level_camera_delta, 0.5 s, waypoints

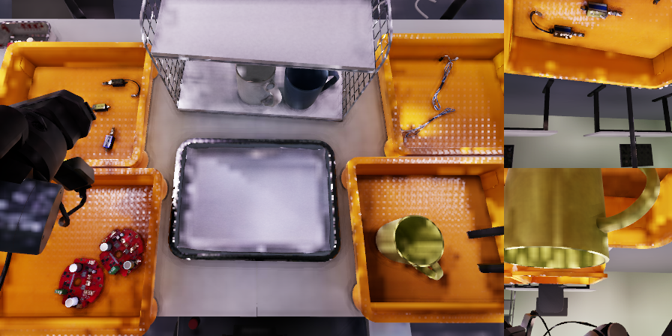R 344 438 -2, -82 56 -10, 12 0 -99, 35. L -303 386 212, -27 64 72, -94 -1 -34, 36. Camera 602, 0 96 28, 100 0 0

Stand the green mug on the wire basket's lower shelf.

R453564481500499500499 L500500500500500500501
